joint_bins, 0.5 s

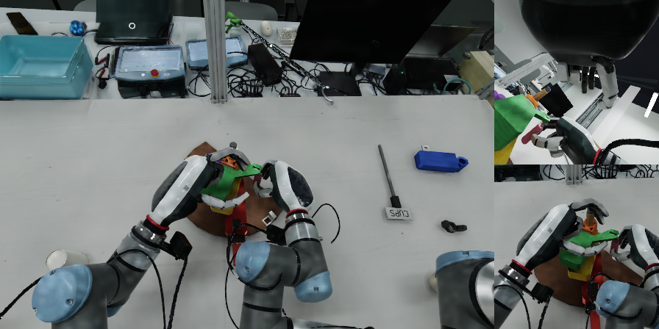R joints 17 -46 87 -246 -28 -35, 559 -125 114, 41 78 -48, 89 -45 4, 21, tips -29 117 187, -30 153 188, -52 159 185, -19 106 114, -62 116 85. L joints -16 -118 -110 -11 48 87, 458 -60 314, -17 -96 21, -91 7 -41, 56, tips -66 -94 181, -64 -169 184, -84 -159 173, -37 -102 119, -79 -117 77. Camera 186 -29 844, 50 -7 -86, -6 -100 5

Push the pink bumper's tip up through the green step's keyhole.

128 130 125 128 128 128 0 128 128 128 128 128 128 128 128 128 128 128 128 128 128 128 128 128 128 128 128 128 147 128 128 128 128 128 128 128 128 128 128 128 128 128 128 128
